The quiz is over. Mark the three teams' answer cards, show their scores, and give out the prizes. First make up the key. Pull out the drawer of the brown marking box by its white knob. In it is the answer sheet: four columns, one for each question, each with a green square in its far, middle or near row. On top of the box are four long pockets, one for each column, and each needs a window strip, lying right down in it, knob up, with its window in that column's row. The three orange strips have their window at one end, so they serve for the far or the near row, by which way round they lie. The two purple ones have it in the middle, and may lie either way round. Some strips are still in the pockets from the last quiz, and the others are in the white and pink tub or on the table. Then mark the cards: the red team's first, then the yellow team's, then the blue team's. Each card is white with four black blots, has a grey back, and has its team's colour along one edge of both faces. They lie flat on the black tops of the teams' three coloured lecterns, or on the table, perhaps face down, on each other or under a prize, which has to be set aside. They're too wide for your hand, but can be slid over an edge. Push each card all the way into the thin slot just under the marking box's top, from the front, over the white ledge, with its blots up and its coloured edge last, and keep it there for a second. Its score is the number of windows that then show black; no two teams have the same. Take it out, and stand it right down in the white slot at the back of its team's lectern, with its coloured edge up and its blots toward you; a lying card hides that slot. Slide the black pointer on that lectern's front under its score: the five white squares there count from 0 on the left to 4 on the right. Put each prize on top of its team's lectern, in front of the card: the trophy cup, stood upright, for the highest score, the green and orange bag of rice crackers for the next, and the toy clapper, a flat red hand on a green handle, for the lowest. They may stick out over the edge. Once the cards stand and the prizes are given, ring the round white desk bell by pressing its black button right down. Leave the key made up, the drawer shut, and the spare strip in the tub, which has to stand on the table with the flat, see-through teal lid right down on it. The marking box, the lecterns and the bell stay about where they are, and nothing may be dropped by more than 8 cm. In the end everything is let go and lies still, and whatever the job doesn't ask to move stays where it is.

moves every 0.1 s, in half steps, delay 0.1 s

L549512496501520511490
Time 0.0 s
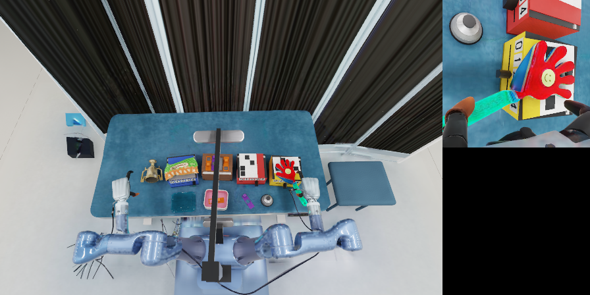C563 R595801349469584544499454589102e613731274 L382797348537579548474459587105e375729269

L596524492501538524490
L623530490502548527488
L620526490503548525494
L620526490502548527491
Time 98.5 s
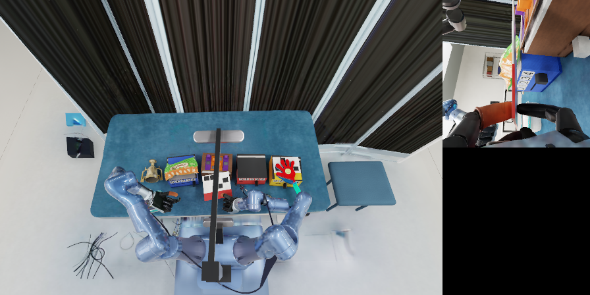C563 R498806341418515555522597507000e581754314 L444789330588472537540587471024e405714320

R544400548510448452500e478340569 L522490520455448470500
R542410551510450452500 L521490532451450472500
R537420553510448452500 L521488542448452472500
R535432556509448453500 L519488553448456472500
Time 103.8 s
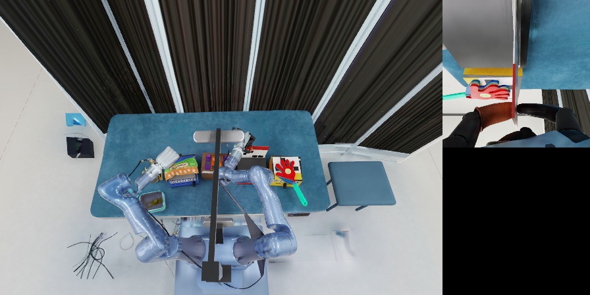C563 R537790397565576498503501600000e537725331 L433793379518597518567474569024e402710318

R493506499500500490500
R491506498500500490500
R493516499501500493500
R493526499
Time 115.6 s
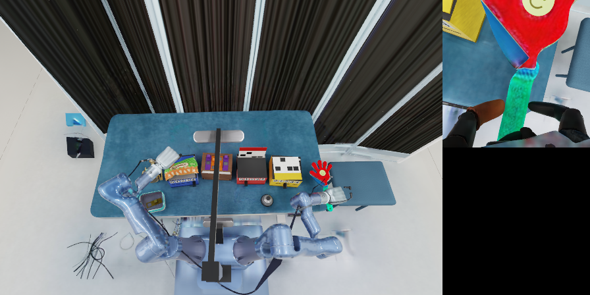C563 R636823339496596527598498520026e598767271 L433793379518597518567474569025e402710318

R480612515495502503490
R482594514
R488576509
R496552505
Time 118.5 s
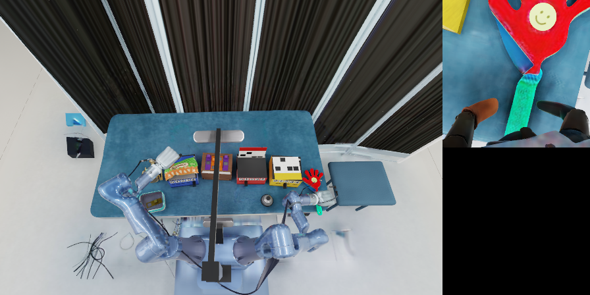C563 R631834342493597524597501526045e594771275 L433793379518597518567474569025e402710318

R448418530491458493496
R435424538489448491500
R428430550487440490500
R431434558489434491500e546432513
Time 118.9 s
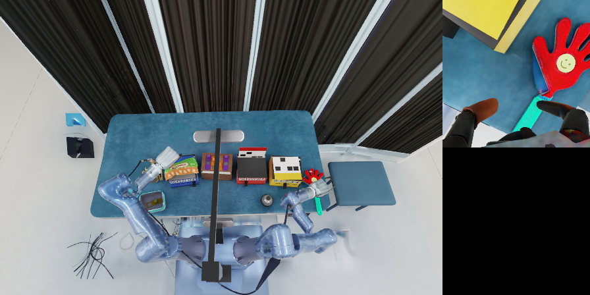C563 R616819351491599512580500560045e601762275 L433793379518597518567474569025e402710318

R431440565491432493495e547422514
R434446565491432493495
R431456571493430492500
R432462574495430491500
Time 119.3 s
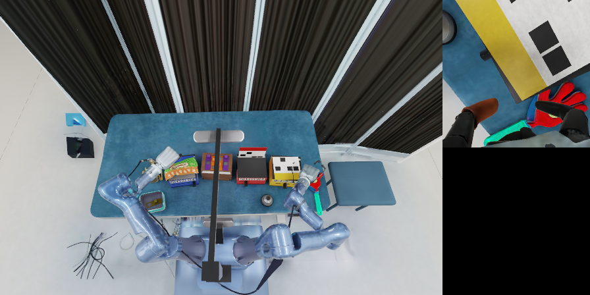C563 R601808365493600501540502591042e608749278 L433793379518597518567474569025e402710318

R430486579499430489495
R429506584504430488495
R459508549503458492500
R489496517502488497500
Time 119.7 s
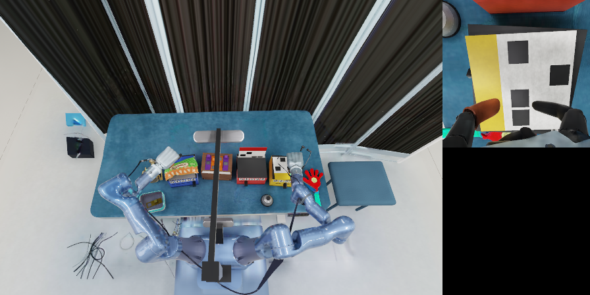C563 R587808379499600499498501600036e610742281 L433793379518597518567474569025e402710318

R510496503
R509496502
R509496502
R509496502
R509496502
R509498502
R509498502
R506496502
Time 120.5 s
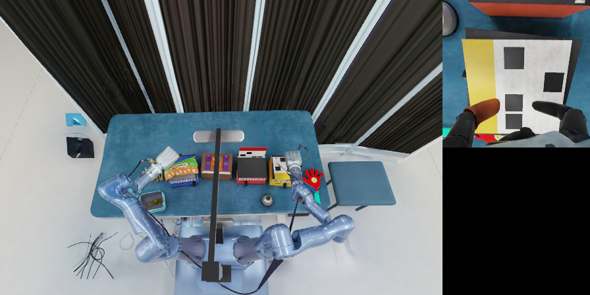C563 R588808379500600500498500600036e610743282 L433793379518597518567474569025e402710318

R504498501
R504498501
R504498501
R504498501
R504498501
R504498501
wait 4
R503522500
R501544498
R497546495
R497530498
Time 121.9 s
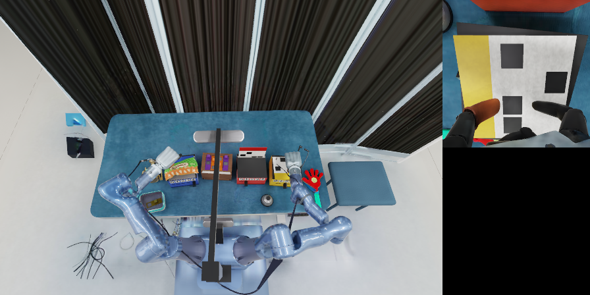C563 R588814379500600500498500600036e609746281 L433793379518597518567474569025e402710318

R498516499
R497514498
R498508499
R498506499
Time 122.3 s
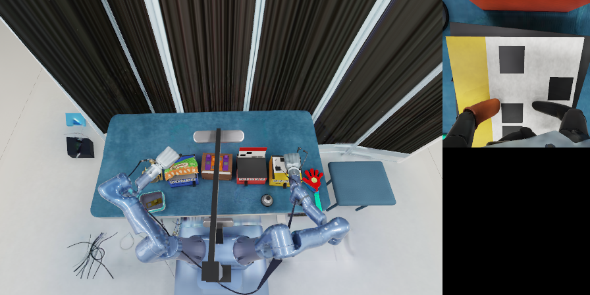C563 R588816379500600500498500600036e608749281 L433793379518597518567474569025e402710318

R498504499
R500504497
R500504497
R498504496
R498504496
R500504497
R500504497
R498504499
R500504497
R498504496
R497504498
R496504482499504502500
R496506466499508502500
R498506458500510500500
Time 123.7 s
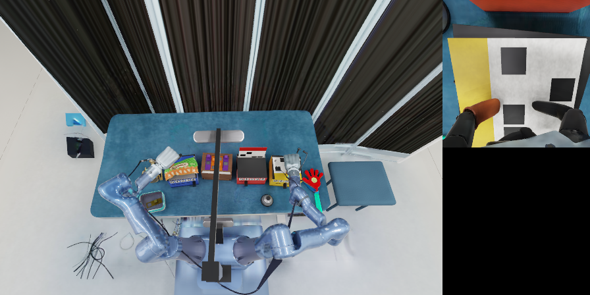C563 R588816377500600500500500600036e608750279 L433793379518597518567474569026e402710318

R499506456500510500500
R499506456499508502500
R498506458499508502500
R498508473499506502500
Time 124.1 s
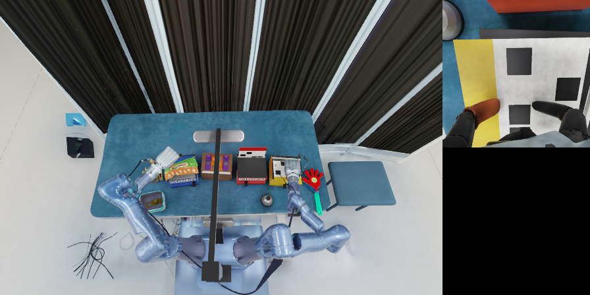C563 R588816369500600501506499600036e607752274 L433793379518597518567474569026e402710318

R499506489
R498506493
R499506494
R499506494
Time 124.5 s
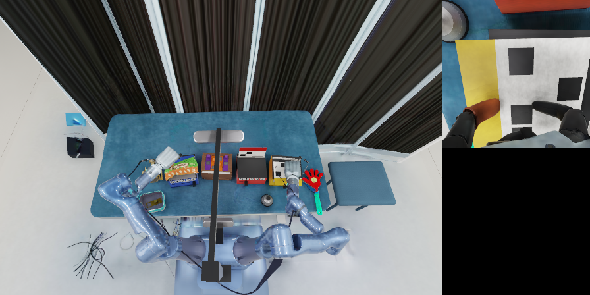C563 R587816368500600501507499600036e607753272 L433793379518597518567474569026e402710318

R499506494
R499506494
R499506494
R499506494
R498506496
R498506496
R498506496
R498506496
R498506496
R498506496
R498506496
R498506496
R502476491495506506500
R503446487491510511500
R512444479486526527500
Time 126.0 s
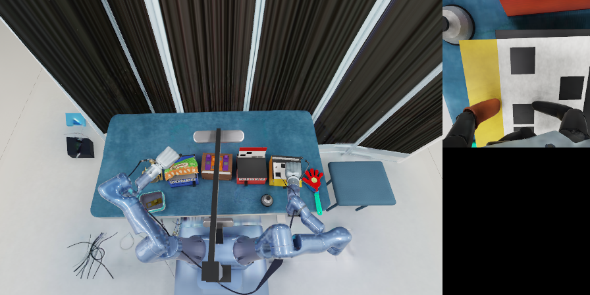C563 R588812365495600497511503599036e609748273 L433793379518597518567474569026e402710318

R514462466481542544500
R516478457476548550500
R514478460475548551500e513420500
R513482462476550553500e509426495
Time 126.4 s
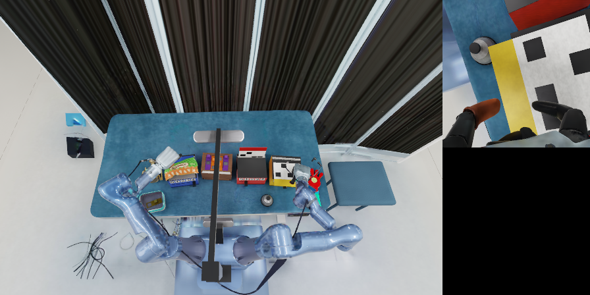C563 R591807357459591489537528588036e612734274 L433793379518597518567474569026e402710318

R509484463478550551500
R503488464480550551500
R503488467480552551500
R503492467480554551500
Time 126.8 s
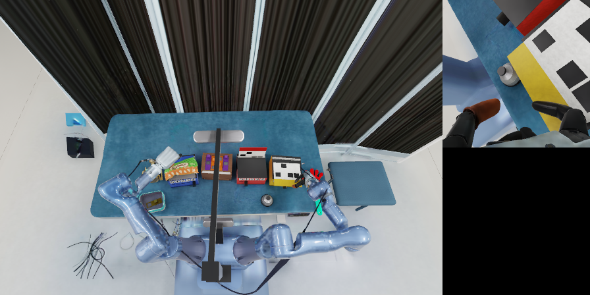C563 R593805349427568497551557565036e613726271 L433793379518597518567474569026e402710318

R502494468480554551500
R500500472482554549500
R497504478482554549500
R497512485482554552500
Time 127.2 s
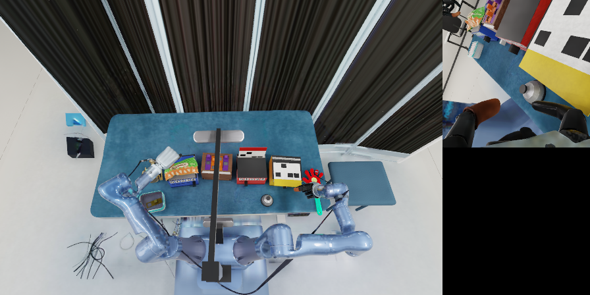C563 R593805343411540523546582535036e613728268 L433793379518597518567474569026e402710318

R495518493482554552500
R492530507483554550500
R491538518483554550500
R488546528485554552500
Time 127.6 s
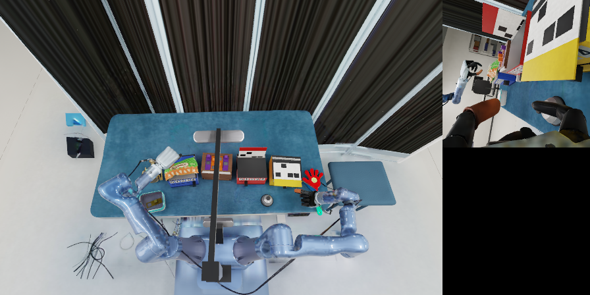C563 R594811343418513556521597509036e612737268 L433793379518597518567474569026e402710318

R487550533486552550500
R488530521492528529500
R491506508498506509500
R496496505
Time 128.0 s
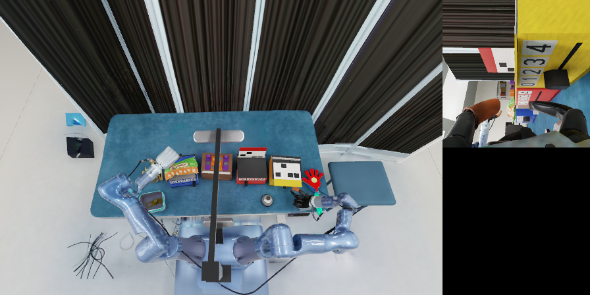C563 R592818347431500573500600500036e610746271 L433793379518597518567474569026e402710318

R498496503
R500498503
R502498504
R502498504
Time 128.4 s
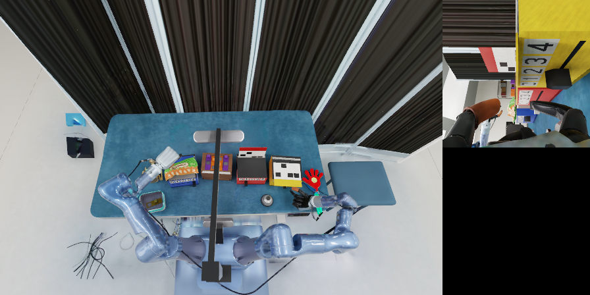C563 R592818347431500573500600500036e610746273 L433793379518597518567474569026e402710318

R502498504
R500498503
R499498504
R499498504
R500498503
R500498503
R500498523
R501498541
R497496549500500500500
R495498545
R496498528500500500467
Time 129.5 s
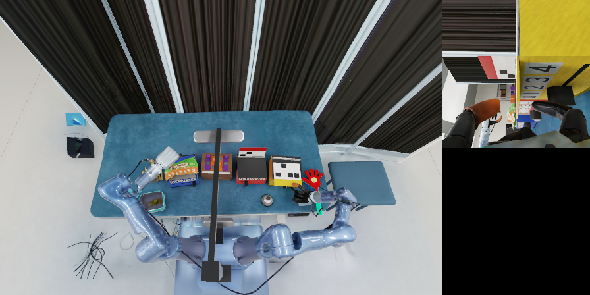C563 R593818355432500574500600499036e609746278 L433793379518597518567474569026e402710318

R494498511503498500467
R499500502501500498494
hold
hold
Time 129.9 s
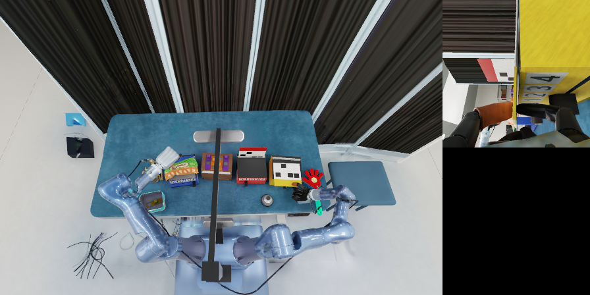C563 R592818356432500574500600500000e609746280 L433793379518597518567474569026e402710318

hold
hold
hold
hold
hold
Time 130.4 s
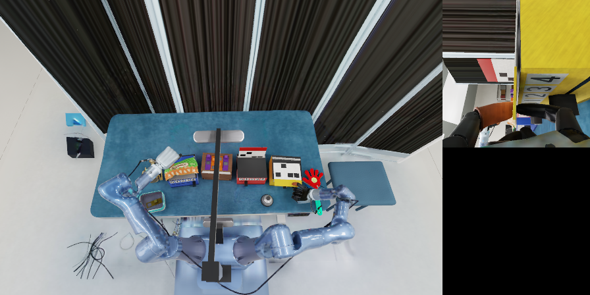C563 R592818356432500574500600500000e609745279 L433793379518597518567474569026e402710318

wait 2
R495476493
R491454485499498502500
R449452478499490504500
R403462474496484505500
R380468474496480505500
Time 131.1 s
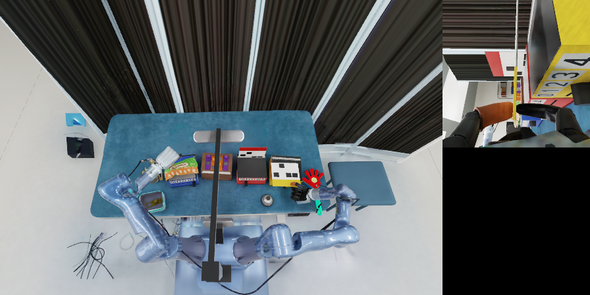C563 R581809352428500570499600498000e611742275 L433793379518597518567474569026e402710318

R383472474498480503500
R381478473500484503500
R380482474500488503500
R379486476502492501500
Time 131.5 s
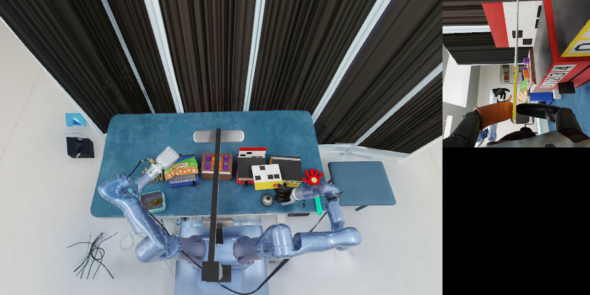C563 R557804347422500562497600496000e611741274 L433793379518597518567474569026e402710318

R375488480504494501500e493522512
R373492484507498501500e490530520
R373494486508502499500
R383476509507506498500
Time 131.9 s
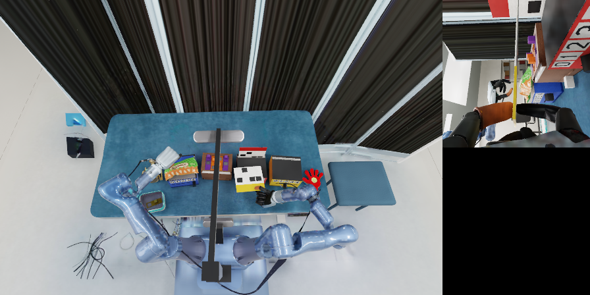C563 R529802345424499565497600498000e608744283 L433793379518597518567474569026e402710318

R392456530504510498500
R407458536500512497500
R420470531495514496500
R419512490498508496500
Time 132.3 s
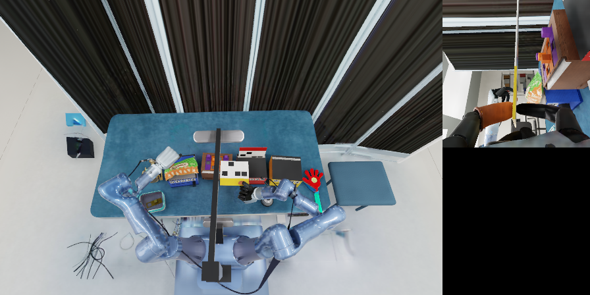C563 R514795352433501574498600497000e601748297 L433793379518597518567474569026e402710318

R408548448504498495500
R409570425501496496500
R413566429504496498500
R435560454504496498500
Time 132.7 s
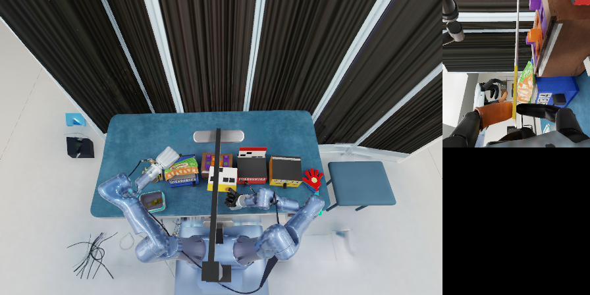C563 R495808339433501575500600499000e588760305 L433793379518597518567474569026e402710318

R455552480
R480530497
R491510493
hold
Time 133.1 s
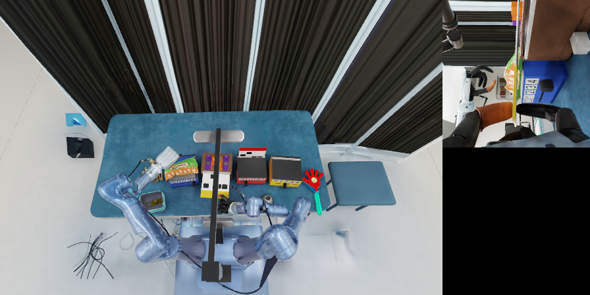C563 R491813338433500574500600500000e582767305 L433793379518597518567474569026e402710318

hold
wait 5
R499506507
R500510513
R501510518
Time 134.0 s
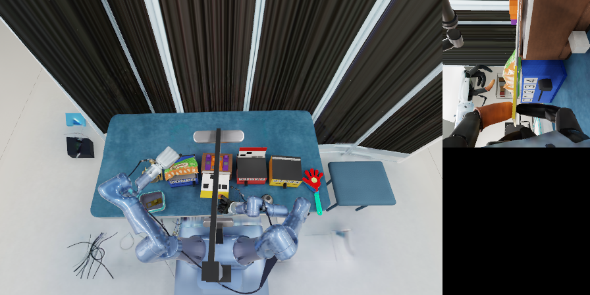C563 R491815339433501574500600499000e582767305 L433793379518597518567474569026e402710318

R502510520
R501512521
R501512521
R501506524
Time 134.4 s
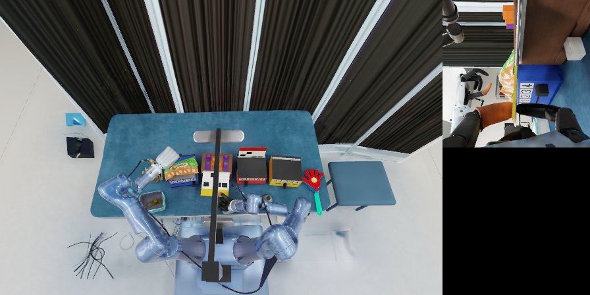C563 R491817343433501574500600499000e582767305 L433793379518597518567474569026e402710318

R503500528
R502498520
R501498508
hold
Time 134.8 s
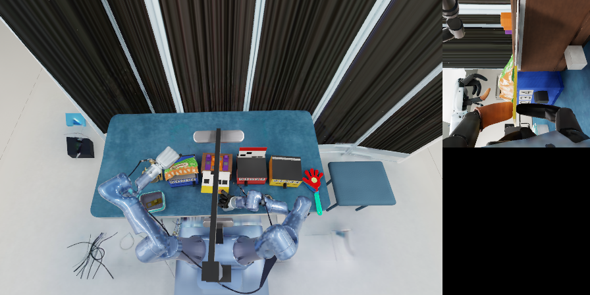C563 R491817346433501574500600499000e582765306 L433793379518597518567474569026e402710318

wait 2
R501500521
R502500540
R503498548502500501500
R502498545
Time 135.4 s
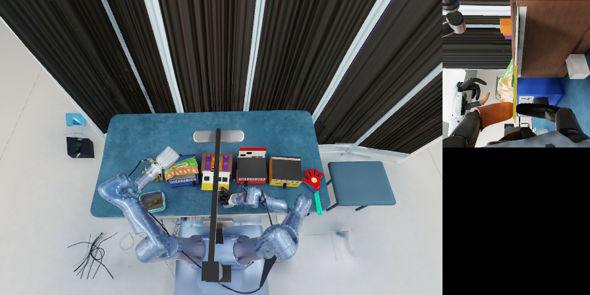C563 R491817352432500574500600500000e582764308 L433793379518597518567474569026e402710318

R504498547
R503496548502502501500
R501496547
R500498546
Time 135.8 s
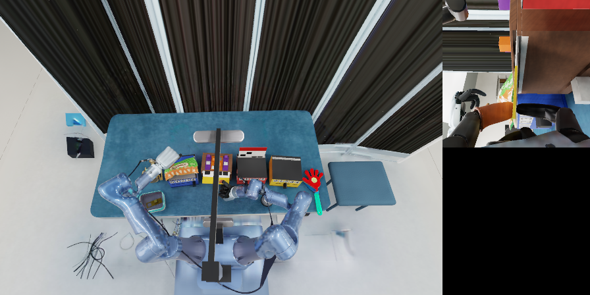C563 R492818362432500574500600500000e581761312 L433793379518597518567474569026e402710318

R501498541503500500500
R501498534
R501498521
R501496508
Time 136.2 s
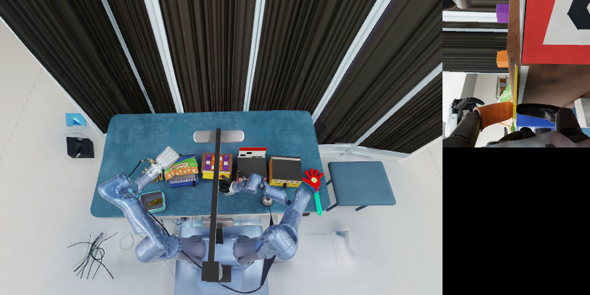C563 R492818367432500574500600501000e580760313 L433793379518597518567474569026e402710318

R499496504
R501498506
R501498506
R500496503
R500496503
R502498504
R502498504
R499496504
R499496504
R502498504
R502498504
R500496503
R500496503
R502498504
R501498506
R499496504
R500496503
R500498503
R502498504
R502496504
R500496503
R500502497
R499504492504502501500
R497506478
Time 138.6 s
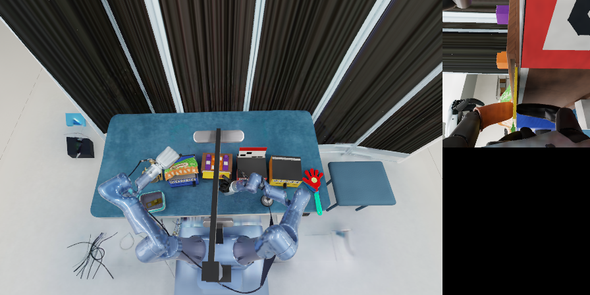C563 R492818367433498574500600502000e580760313 L433793379518597518567474569026e402710318

R496506466
R498506458
R499504453
R500504449
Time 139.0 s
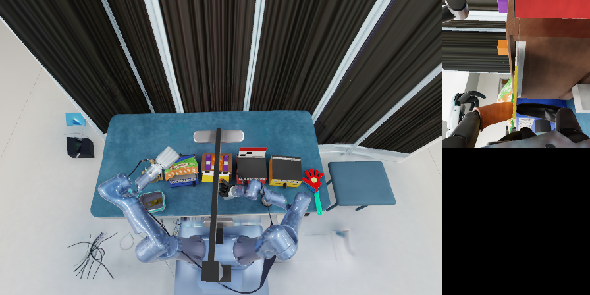C563 R491818359433497574499600503000e581764309 L433793379518597518567474569026e402710318

R500504449
R500504452
R500504452
R501504470
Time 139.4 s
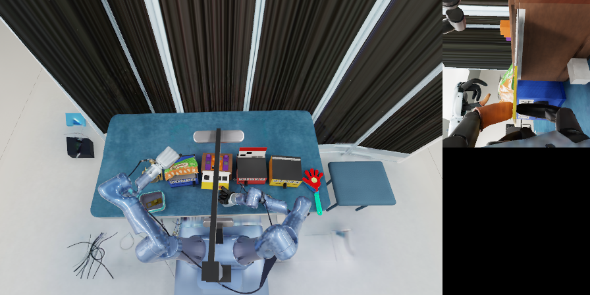C563 R491818349433497574499600503000e582766305 L433793379518597518567474569026e402710318

R500504490
hold
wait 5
R502500471
R501496444498498499500
